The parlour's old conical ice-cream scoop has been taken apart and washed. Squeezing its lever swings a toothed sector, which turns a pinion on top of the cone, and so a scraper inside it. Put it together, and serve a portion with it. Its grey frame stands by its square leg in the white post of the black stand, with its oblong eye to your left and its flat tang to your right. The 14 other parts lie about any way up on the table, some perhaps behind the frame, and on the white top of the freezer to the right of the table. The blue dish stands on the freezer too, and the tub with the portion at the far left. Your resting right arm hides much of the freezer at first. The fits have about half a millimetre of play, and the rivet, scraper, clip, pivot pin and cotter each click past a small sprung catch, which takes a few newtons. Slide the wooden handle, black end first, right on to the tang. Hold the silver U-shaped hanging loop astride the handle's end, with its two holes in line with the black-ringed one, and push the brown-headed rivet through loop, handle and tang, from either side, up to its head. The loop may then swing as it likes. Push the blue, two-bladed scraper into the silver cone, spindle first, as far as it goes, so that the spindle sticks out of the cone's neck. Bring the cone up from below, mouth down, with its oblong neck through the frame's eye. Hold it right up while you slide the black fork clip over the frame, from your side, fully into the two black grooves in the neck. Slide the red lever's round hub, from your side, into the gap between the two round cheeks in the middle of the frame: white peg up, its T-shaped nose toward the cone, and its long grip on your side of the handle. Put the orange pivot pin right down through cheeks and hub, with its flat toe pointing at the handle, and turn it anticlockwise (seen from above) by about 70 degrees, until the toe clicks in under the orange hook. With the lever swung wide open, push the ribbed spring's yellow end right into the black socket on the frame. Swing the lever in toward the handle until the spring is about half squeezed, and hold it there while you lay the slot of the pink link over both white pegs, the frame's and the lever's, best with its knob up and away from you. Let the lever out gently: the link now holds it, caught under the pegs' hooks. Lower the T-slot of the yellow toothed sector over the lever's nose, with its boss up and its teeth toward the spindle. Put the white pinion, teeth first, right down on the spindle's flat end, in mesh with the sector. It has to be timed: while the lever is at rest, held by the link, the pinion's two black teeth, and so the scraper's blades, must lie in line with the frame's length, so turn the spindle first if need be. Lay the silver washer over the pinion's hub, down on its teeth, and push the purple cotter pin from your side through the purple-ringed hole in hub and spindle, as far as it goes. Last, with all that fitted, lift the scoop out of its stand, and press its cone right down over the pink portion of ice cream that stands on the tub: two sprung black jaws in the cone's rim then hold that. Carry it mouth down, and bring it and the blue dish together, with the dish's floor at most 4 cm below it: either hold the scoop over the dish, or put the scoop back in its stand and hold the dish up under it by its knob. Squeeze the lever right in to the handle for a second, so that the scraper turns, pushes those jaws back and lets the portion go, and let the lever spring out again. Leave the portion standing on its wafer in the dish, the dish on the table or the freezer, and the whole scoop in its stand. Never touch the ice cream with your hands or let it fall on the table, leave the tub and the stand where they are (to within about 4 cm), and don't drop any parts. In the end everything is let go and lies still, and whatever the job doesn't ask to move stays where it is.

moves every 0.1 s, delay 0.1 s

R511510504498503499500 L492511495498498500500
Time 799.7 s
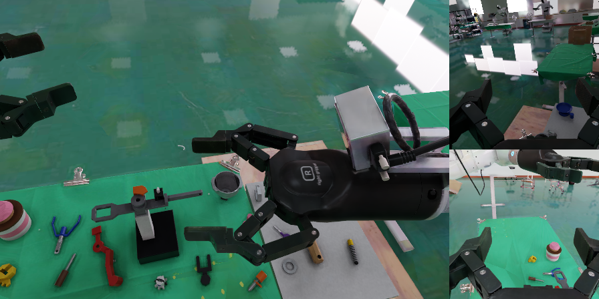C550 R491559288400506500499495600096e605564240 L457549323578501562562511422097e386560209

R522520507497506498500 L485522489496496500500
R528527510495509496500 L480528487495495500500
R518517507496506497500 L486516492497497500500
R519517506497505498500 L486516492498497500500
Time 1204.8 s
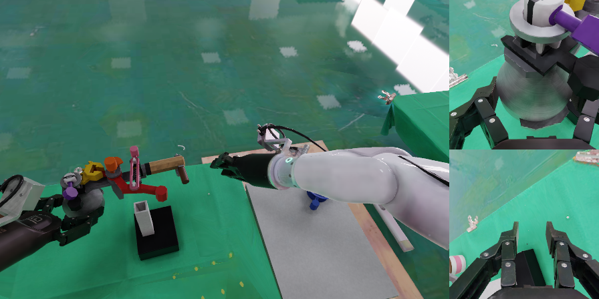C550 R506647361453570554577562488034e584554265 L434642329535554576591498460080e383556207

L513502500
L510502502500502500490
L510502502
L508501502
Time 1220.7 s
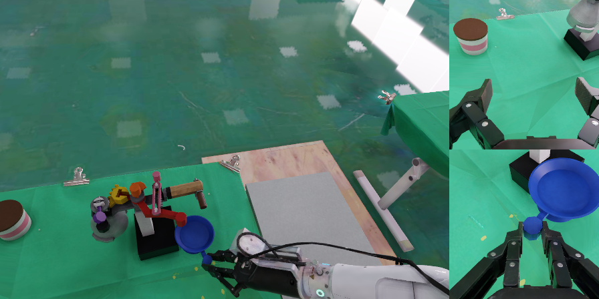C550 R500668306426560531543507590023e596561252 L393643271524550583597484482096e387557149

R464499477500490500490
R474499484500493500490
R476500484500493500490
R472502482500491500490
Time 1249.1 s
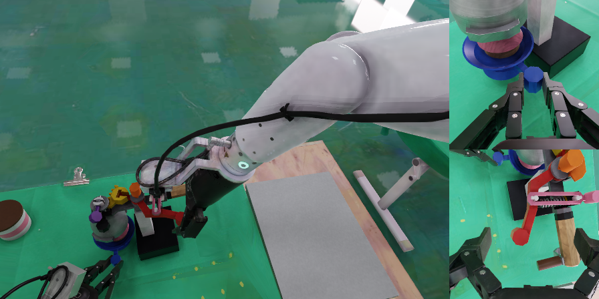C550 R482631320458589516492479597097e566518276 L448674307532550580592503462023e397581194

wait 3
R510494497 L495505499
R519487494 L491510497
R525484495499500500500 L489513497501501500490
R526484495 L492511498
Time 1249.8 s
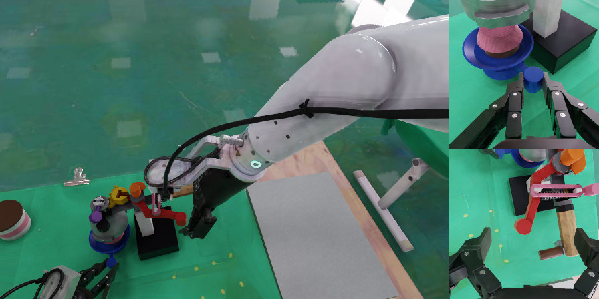C550 R486629319458589516491479597097e569516275 L445677306531551580593502463023e397581195

R523484494 L495508499
R519486494 L499505500
R514489496 L501503500
R512491497499499500500 L501503501
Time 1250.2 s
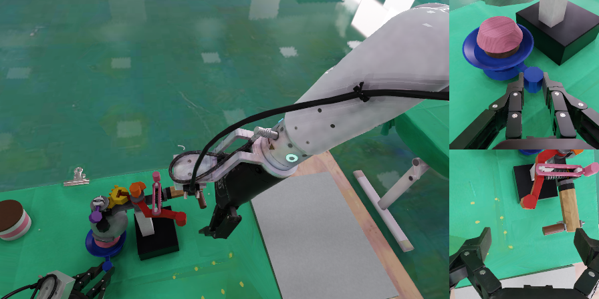C550 R495623317458590515491480598097e578512272 L442681305532550581593502462023e399582198

R510493497 L502503501
R508493498 L503502500
R506494497 L503500501
R505494498 L502501500
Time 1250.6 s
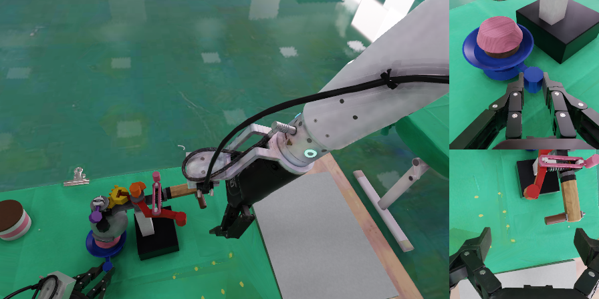C550 R500621315458590514490481598097e582511270 L442682306532550581593502462023e401583198

R505495498 L502502500
R503496498 L502501500
R500498499 L502503500
L502505500
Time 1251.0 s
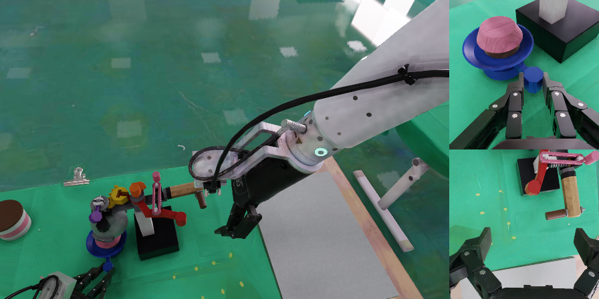C550 R502619315458590514490480598097e584511269 L442682306532550581593502462023e401583199

L503504500
L503501499
L502501499
L502501499
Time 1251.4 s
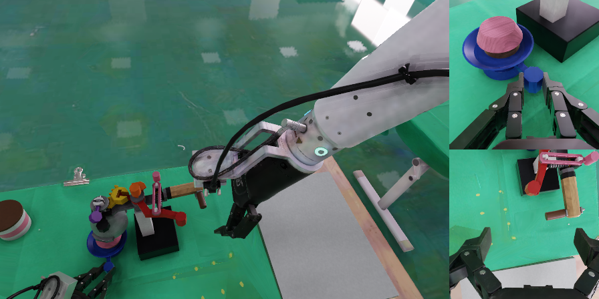C550 R502619315458590514490480598097e584510269 L442683306532549581593502462023e403584199

L502501499
hold
L501501499499501499514
L501501499499501499512
L500500500500500501510
hold
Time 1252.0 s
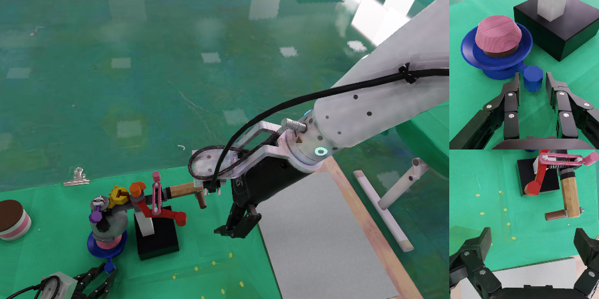C550 R502619315458590514490480598097e584510269 L443683306533550580592502461033e403584200

hold
L497501500
hold
L497495493
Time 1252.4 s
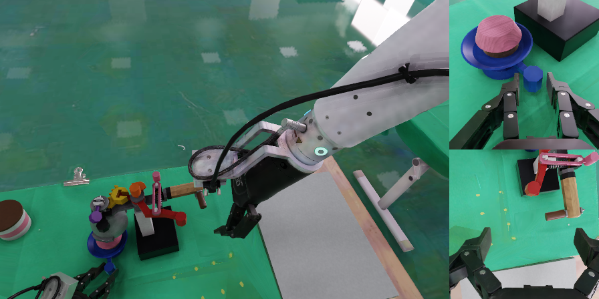C550 R502619315458590514490480598097e584511269 L442684306533550580592501462034e402584199

L494490485
L489488478
L488487477
L489488480
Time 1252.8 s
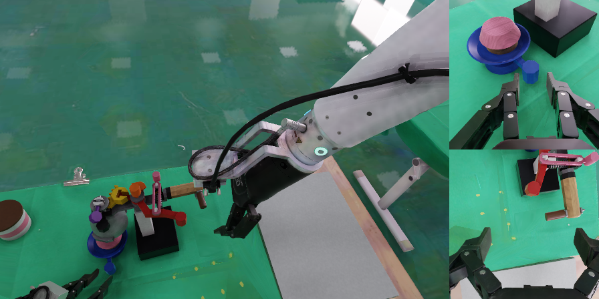C550 R502619315458590514490480598097e584511269 L440679299533550580592502461034e397581194

L493494489
L496495491
L497493491
L494494490
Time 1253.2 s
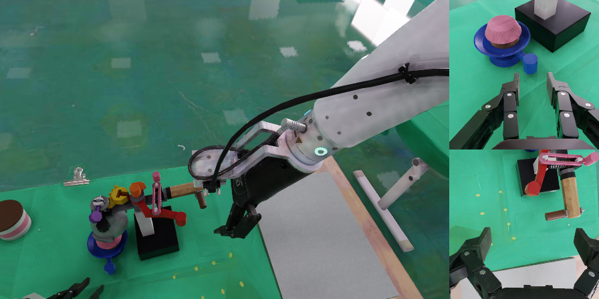C550 R502619315458590514490480598097e584511269 L438676294533550580592502461034e393577189

L495495492
L497494494
L498495495
L497495495
